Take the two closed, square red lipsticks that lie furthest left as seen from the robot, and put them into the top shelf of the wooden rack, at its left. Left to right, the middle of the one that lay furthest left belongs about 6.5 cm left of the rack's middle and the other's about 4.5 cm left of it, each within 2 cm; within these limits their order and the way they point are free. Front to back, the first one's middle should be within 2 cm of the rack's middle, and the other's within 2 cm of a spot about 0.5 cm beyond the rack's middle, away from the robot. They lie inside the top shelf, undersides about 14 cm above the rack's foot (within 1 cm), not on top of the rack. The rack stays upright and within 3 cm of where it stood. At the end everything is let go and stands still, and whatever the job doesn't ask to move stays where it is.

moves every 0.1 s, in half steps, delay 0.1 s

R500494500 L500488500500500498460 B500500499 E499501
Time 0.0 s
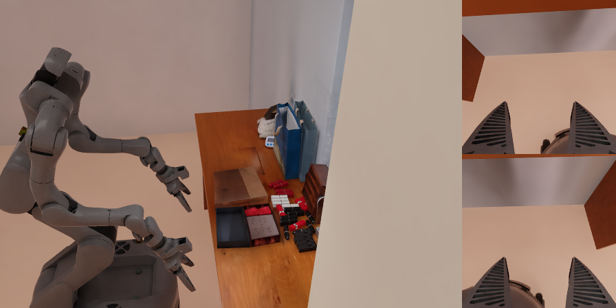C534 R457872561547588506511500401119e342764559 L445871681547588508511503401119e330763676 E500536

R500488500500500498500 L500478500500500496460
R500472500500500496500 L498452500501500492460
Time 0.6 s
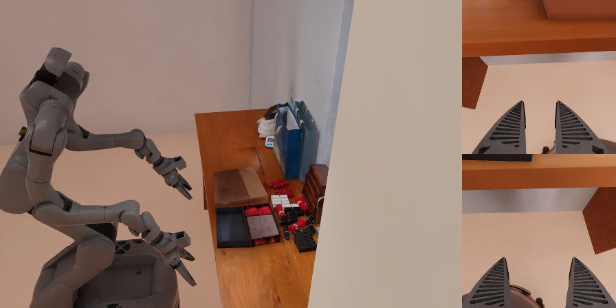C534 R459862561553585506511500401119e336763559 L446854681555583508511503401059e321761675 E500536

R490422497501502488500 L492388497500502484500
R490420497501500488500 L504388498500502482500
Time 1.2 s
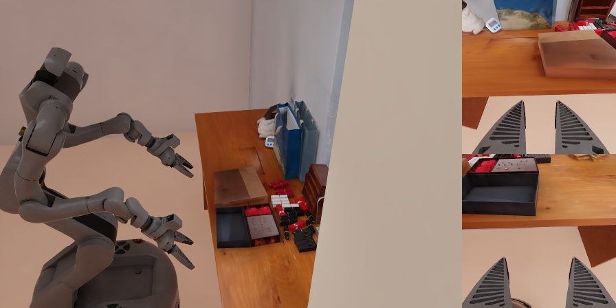C534 R459837562564576507511500401119e323759558 L451821682570571509512501401059e312759673 E500536

R494430497501502488500 L607450511501472492500
R494438497501500490500 L614472505500472496500
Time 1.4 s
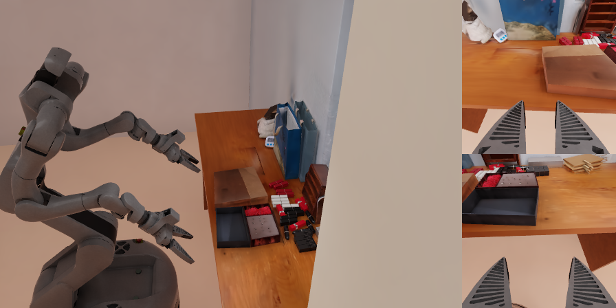C534 R458829561568573507510500401119e320758558 L460815683571569515520501402059e319762669 E500536

R496442498501500492500 L614484503500474496500
R496452498501500492500 L600492500498480496500
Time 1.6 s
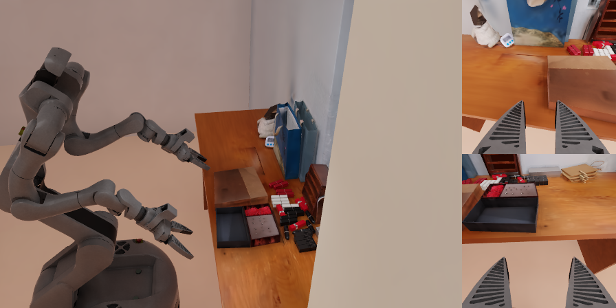C534 R458823561570571507510500400119e317756558 L470814684570568523530501405059e331764662 E500536

R496462498499502494500 L589490499498484496500e588500481
R498470498498502496500 L568492505500486498500e571498497
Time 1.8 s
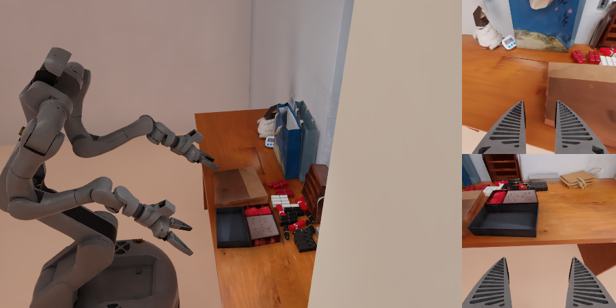C534 R458818561572569507510500400119e315756558 L479814684568568527536501407059e341764658 E500536

R498474500500500496500 L558494502500490498500
R496484498 L540496498498494498500
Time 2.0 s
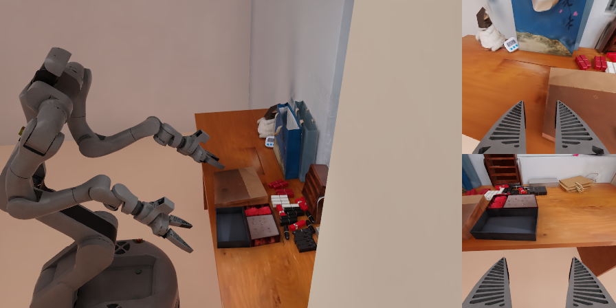C534 R459815561573568507509500400119e314755558 L485813685567567531541501409059e348764658 E500536

R496490498 L526496497
R498494498 L512496499e511500513
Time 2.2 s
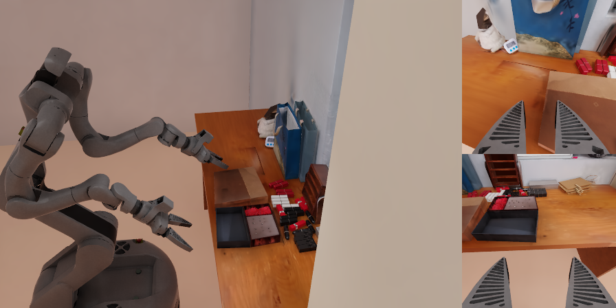C534 R458813561574567507509500400119e314755558 L489813685567567532542500409059e351764657 E500536

L506498499e503500514
hold
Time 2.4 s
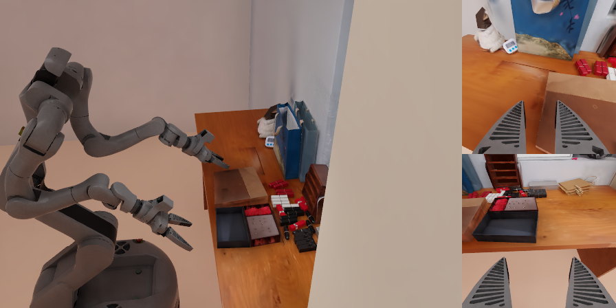C534 R458813561574567507509500400119e314755558 L490813685567567532543500410059e352764658 E500536

hold
hold
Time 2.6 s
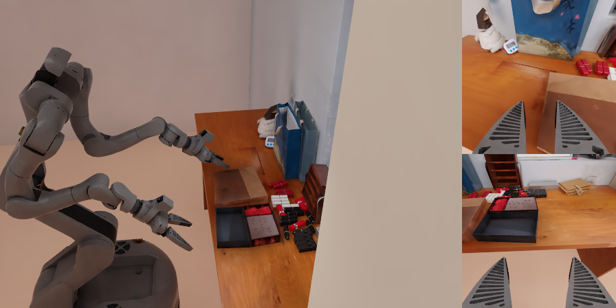C534 R458813561574567507509500400119e314755558 L490813685567567532543500410059e352764659 E500536

hold
hold
hold
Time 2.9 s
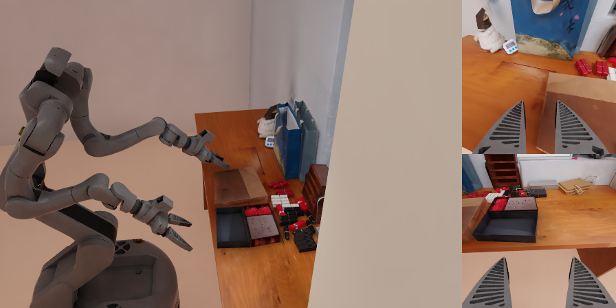C534 R458813561574567507509500400119e314755558 L490813685567567532543500410059e352764659 E500536

hold
B504497500
B508494500
B512491500
B515489500
B516487500
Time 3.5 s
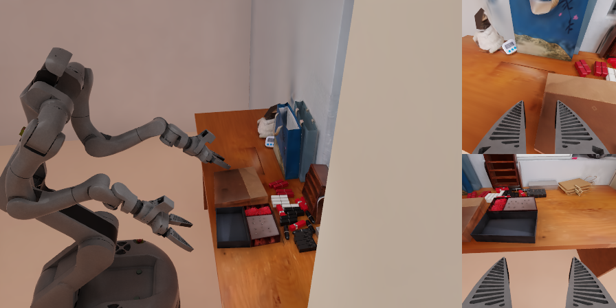C534 R459813560574567507509500400119e315755557 L491813684567567531543500409059e353764658 E500536

B517487500
B517487500
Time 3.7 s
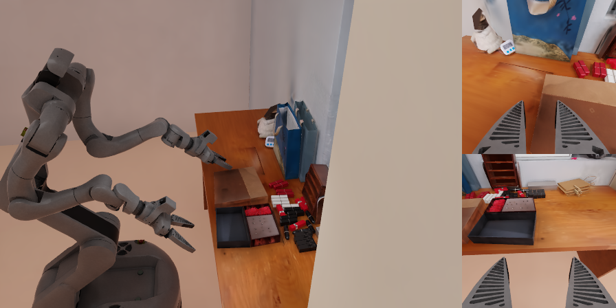C534 R461813559574567507509500400119e317755556 L493813683567567531543500409059e355764657 E500536

B517487500
B517487500
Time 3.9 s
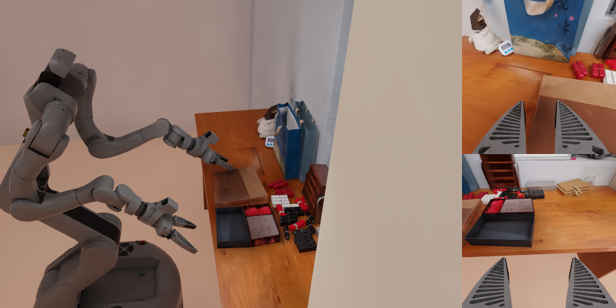C534 R463813558574567507509500400119e319755555 L495813681567567531543500409059e357764656 E500536

B517487500
B517487500
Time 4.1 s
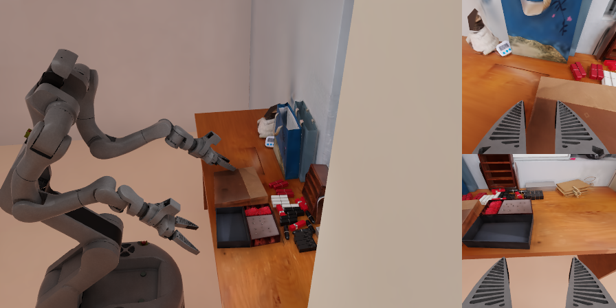C534 R466813557574567507509500400119e321755554 L497813680567567531543500409059e359764654 E500536

B517486500
B517486500
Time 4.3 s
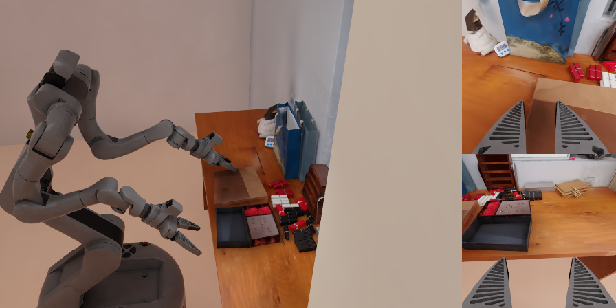C534 R468813555574567507509500400119e323755552 L499813679567567531543500409059e362764653 E500536

B517486500
B517486500
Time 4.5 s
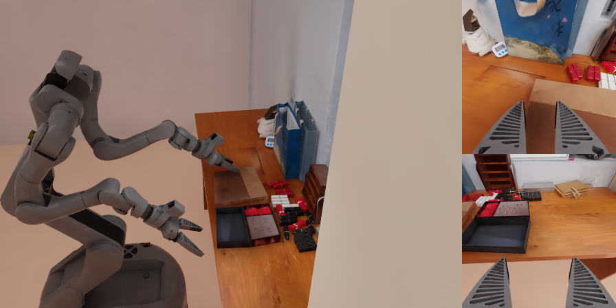C534 R470813554574567507509500400119e325755551 L501813678567567531543500409059e364764652 E500536

B517487500
B517487500
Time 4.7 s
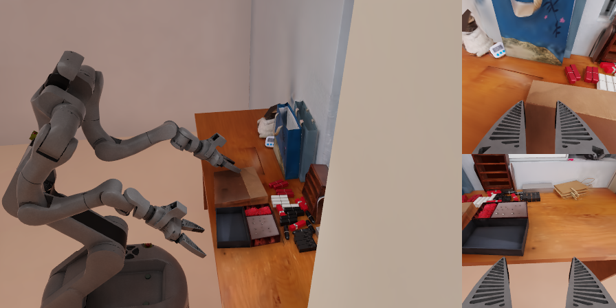C534 R472813553574567507509500400119e327755550 L504813676567567531543500409059e366764650 E500536

B517487500
B517487500
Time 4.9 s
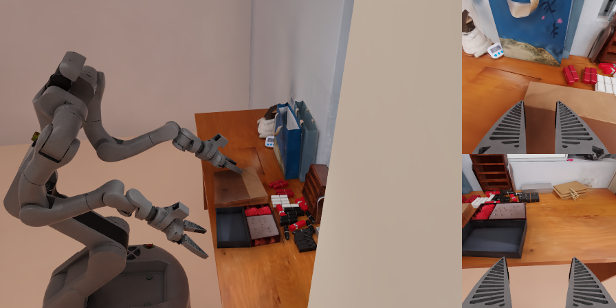C534 R474813552574567507509500400119e330755548 L506813675567567531543500409059e368764649 E500536

B517487500
B517487500
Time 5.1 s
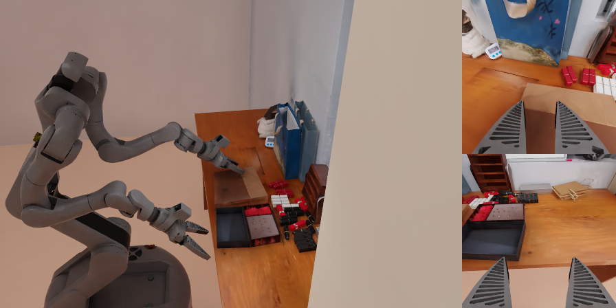C534 R476813550574567507509500400119e332755547 L508813674567567531543500409059e370764648 E500536

B517486500
B517486500
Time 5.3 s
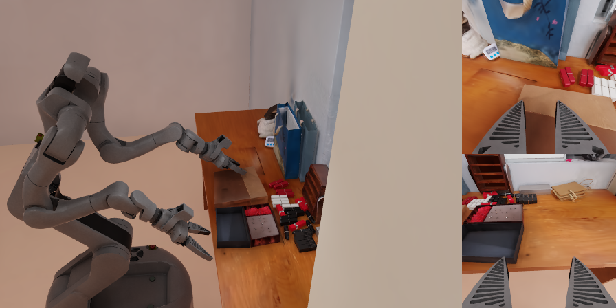C534 R478813549574567507509500400119e334755546 L510813673567567531542500409059e372764647 E500536

B517486500
B517487500
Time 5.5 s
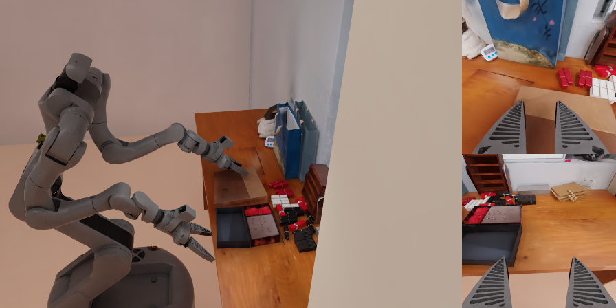C534 R480813548574567507509500400119e336755545 L512813671567567531542500409059e374764645 E500536

B517487500
B517487500
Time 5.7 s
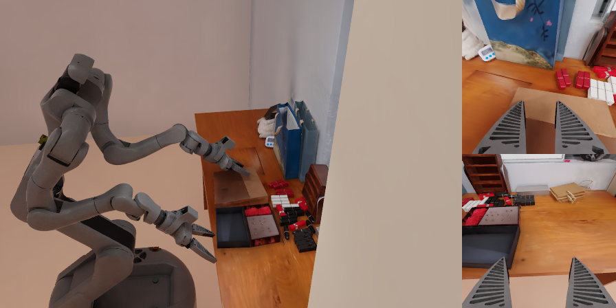C534 R482813546574567507509500400119e338755543 L514813670567567531542500409059e376764644 E500536

B517487500
B517486500
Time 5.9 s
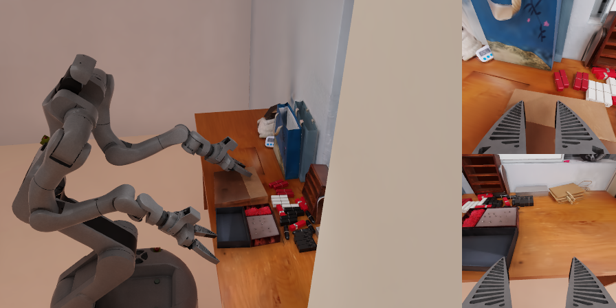C534 R484813545574567507509500400119e340755542 L516813669567567531542500409059e378764643 E500536

B517486500
B517486500
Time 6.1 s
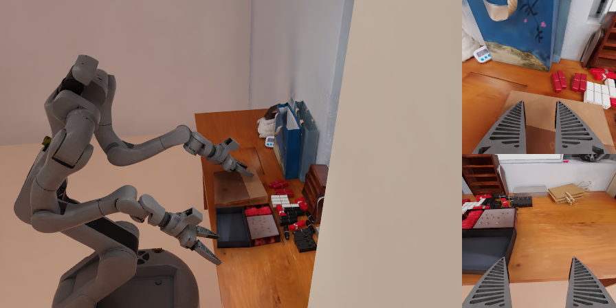C534 R486813544574567507509500400119e342755541 L518813668567567531542500409059e380764642 E500536

B517487500
B518487500
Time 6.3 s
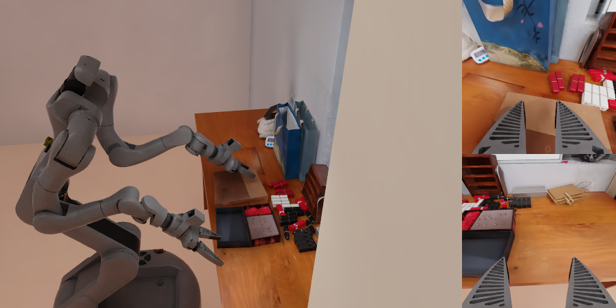C534 R488813543574567507509500400119e344755539 L520813666567567531542500409059e382764640 E500536

B517487500
B517487500
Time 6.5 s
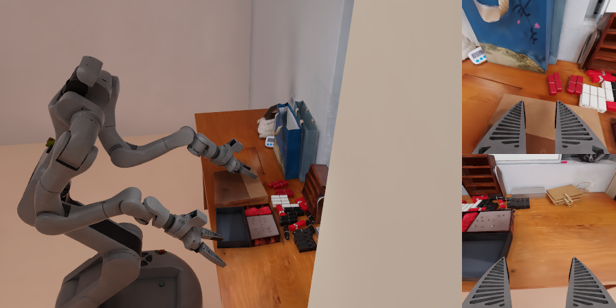C534 R490813541574567507509500400119e346755538 L522813665567567531542500409059e384764639 E500536

B517486500
B517486500
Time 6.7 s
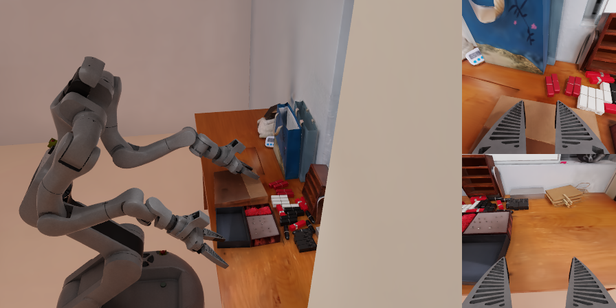C534 R492813540574567507509500400119e348755537 L524813664567567531542500409059e386764638 E500536

B517486500
B517487500
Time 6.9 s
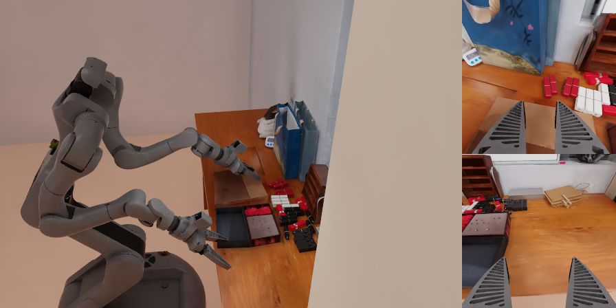C534 R495813539574567507509500400119e350755536 L526813662567567531542500409059e388764637 E500536

B517487500
B517487500
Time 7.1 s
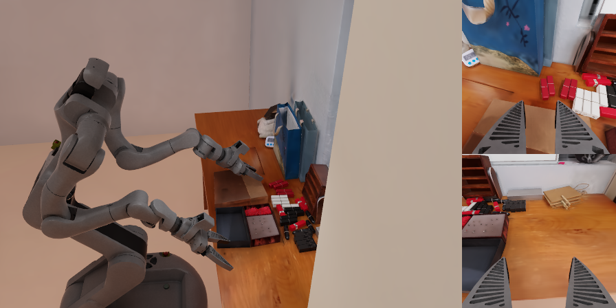C534 R497813537574567507509500400119e352755534 L528813661567567531542500409059e391764635 E500536

B517487500
B517487500
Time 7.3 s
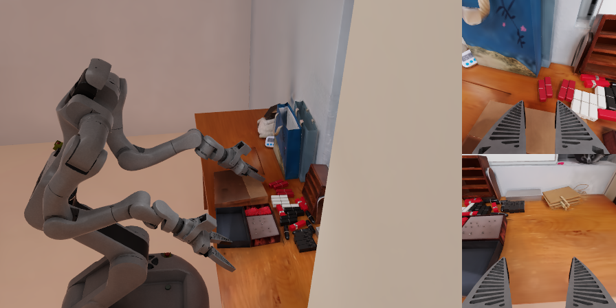C534 R499813536574567507509500400119e354755533 L530813660567567531542500409059e393764634 E500536

B514489500
B510492500
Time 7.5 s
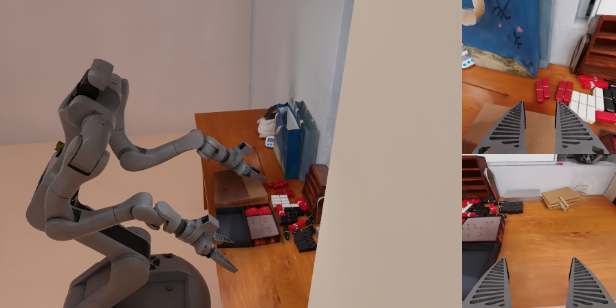C534 R501813535574567507509500400119e356755532 L533813659567567531542500409059e395764633 E500536

B506495500
hold
